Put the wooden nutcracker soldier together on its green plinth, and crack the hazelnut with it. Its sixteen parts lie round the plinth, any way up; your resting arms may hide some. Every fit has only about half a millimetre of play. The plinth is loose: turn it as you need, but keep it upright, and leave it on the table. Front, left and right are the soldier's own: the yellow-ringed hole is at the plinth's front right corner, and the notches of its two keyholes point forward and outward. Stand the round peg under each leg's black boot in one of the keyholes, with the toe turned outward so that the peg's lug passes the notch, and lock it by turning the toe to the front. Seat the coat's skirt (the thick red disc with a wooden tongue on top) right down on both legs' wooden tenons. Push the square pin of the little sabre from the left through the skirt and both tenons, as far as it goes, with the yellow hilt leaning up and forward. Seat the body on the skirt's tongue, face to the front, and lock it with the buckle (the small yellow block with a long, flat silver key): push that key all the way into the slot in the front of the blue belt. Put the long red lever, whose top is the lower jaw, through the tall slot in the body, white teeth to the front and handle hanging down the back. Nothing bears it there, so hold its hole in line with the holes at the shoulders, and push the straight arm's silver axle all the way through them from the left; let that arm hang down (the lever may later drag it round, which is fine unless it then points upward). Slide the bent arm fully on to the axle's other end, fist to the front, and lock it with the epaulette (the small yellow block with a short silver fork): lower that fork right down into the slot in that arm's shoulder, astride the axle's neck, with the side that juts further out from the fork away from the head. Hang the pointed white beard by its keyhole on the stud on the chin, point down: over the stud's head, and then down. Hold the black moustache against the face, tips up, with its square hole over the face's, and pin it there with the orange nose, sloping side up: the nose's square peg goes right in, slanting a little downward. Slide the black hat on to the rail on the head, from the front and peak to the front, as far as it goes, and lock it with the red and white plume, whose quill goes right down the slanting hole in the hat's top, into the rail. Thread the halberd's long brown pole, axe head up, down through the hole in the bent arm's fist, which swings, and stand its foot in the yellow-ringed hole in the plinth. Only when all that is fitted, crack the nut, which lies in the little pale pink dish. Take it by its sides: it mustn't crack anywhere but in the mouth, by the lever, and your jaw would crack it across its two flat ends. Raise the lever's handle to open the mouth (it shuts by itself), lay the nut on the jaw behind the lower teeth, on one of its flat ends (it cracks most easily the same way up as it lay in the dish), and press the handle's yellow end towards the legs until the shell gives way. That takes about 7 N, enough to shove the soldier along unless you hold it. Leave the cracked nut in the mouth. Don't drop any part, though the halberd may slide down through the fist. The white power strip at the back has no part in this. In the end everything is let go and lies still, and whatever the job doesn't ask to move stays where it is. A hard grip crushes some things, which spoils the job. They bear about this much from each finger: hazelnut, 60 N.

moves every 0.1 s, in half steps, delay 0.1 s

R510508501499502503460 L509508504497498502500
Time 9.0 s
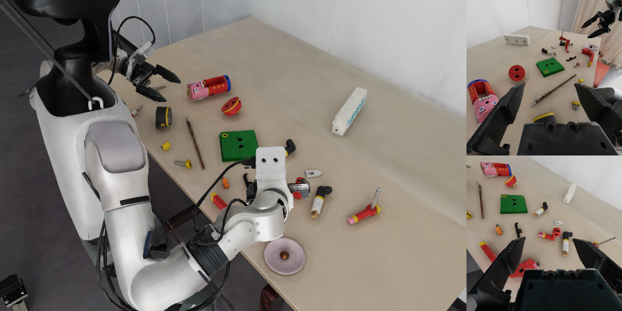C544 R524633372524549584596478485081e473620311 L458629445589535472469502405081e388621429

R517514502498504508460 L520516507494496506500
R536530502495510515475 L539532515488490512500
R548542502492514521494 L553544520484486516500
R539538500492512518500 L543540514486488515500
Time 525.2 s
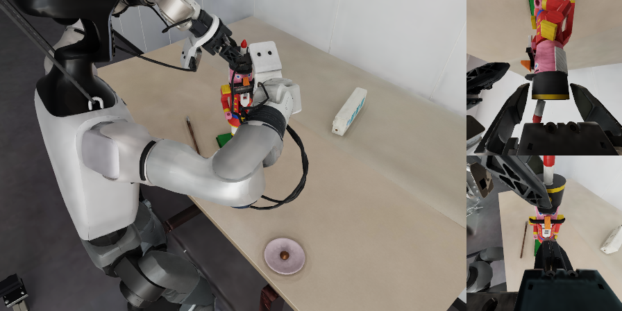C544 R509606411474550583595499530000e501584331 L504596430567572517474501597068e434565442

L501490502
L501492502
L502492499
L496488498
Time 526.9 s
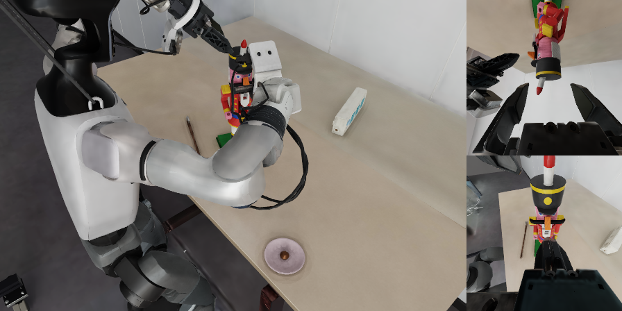C544 R508606411474550583595499530000e501584331 L495586427569571517474502597068e427561441

R489508497498502501530
R479516496497502499530
R459532494495500499520
R445542493493500500500
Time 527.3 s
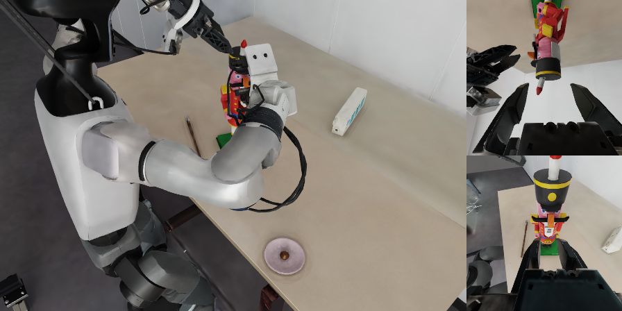C544 R505609411475552582595498530029e501585330 L495586428568571517474502597068e427561441

R450536494493500500500
R448540498491500501500
R445548497488502500500
R441556495487502501500
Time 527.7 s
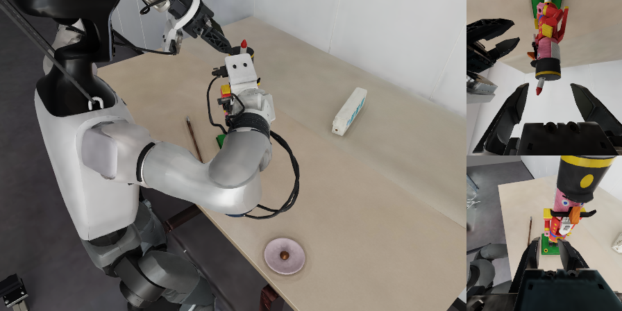C544 R496615410476556580595497530029e500586329 L495586428568571517474502597068e427562441

R439560499484500500500
R439564503483500498500
R441562502481502499500
R444562507481502499500
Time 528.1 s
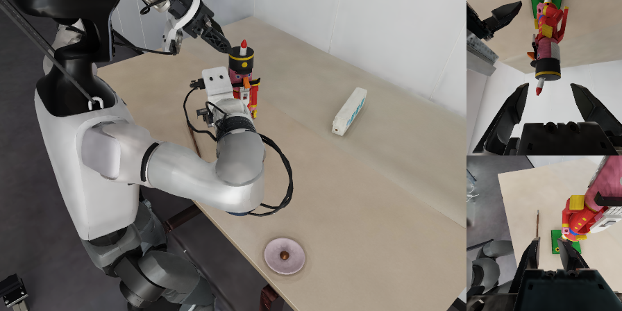C544 R485624412477562575595498531029e502589333 L495586428568571517474502597068e427562441

R447564512480502498500
R451562512479502496500
R458560520478502494500
R462562529476502495500e502540587
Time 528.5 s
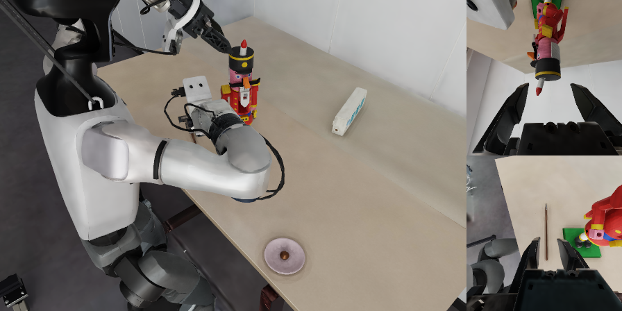C544 R476632415477568570595499532029e504593343 L495586428568571517474502597068e427562441

R470560532476504495500e496538584
R485556541475506494500
R490550550476506491500
R494548550476504491500
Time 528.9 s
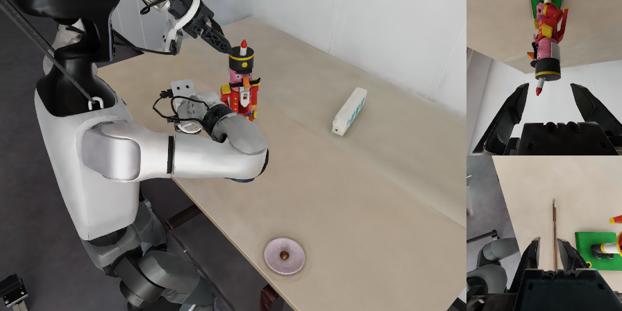C544 R468641425479577561595500532029e503599360 L495586428568571517474502597068e427562441

R505540544480504493500
R512530537483504494500
R511522531485502495500
R513518527490502494500e480508530
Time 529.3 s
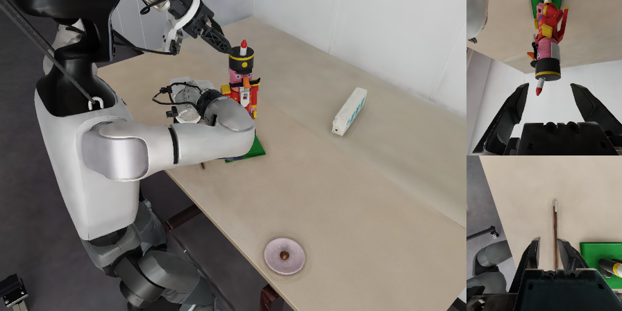C544 R468646433481583553595502531029e499600371 L495586428568571517474502597068e427562441

R512516521493502495500e484512523
R510508517495502496500
R509502516495500496500
R506502515
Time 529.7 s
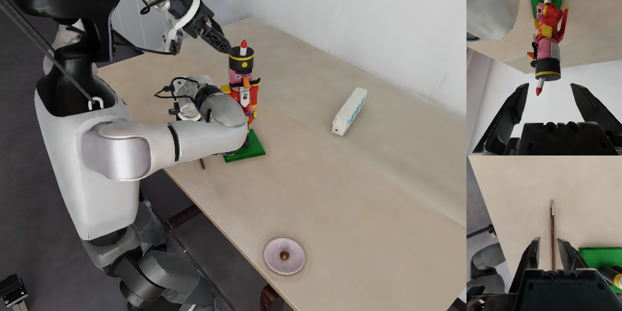C544 R469648436483585550595502530029e496600375 L495586428568571517474502597068e427562441

R509504516
R508506514495500496500
R509504511497500495500
R507504505
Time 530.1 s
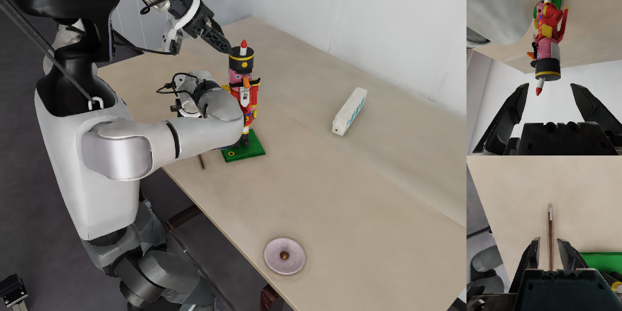C544 R469648439482585549595502530029e494600377 L495586428568571517474502597068e427562441

R506504499
R503504498
R502504499
R502502499
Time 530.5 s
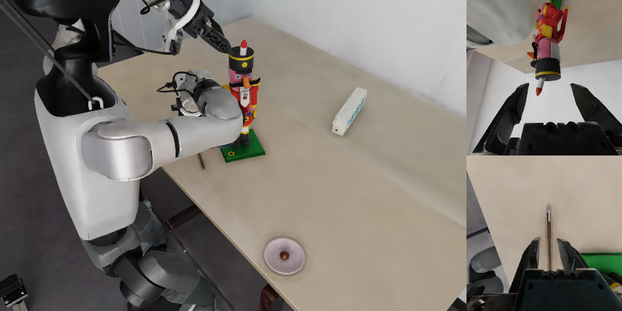C544 R469648439483585549595502530029e494599378 L495586428568571517474502597068e427562441

R502502499
hold
hold
hold
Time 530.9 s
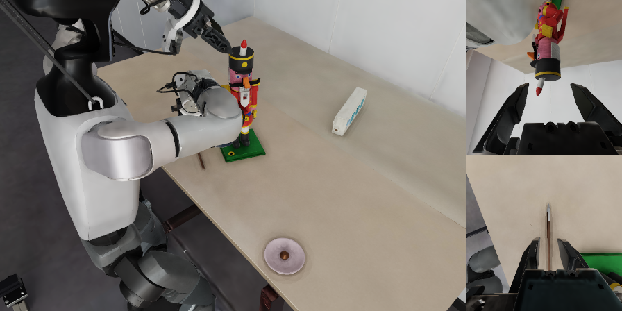C544 R470649439484586549595501530029e494599378 L495586428568571517474502597068e427562441

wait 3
R501500502
R502500503
R503500505
R502500503
hold
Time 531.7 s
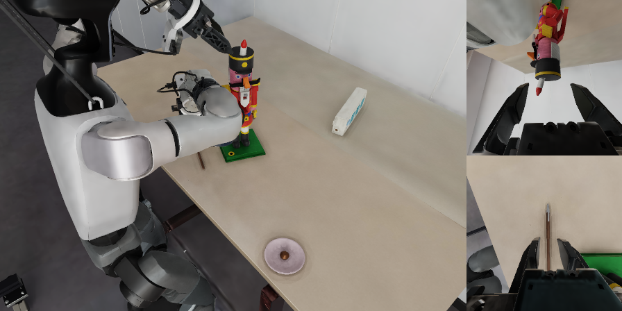C544 R470649439484586548595500530029e494599378 L495586428568571517474502597068e427562441

hold
hold
R499506505
R498512508
R497524515
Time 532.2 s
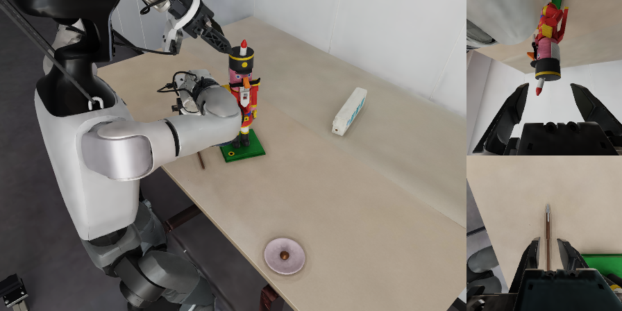C544 R470649440484586548595501531029e493599379 L495586428568571517474502597068e427562441

R498530517
R500526512
R503522510
R501520509
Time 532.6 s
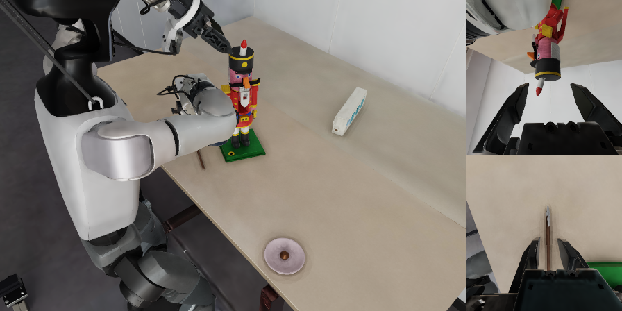C544 R469653443484586549595500530029e491601381 L495586428568571517474502597068e427562441

R500520507
R501518506
R499518505
R497518506
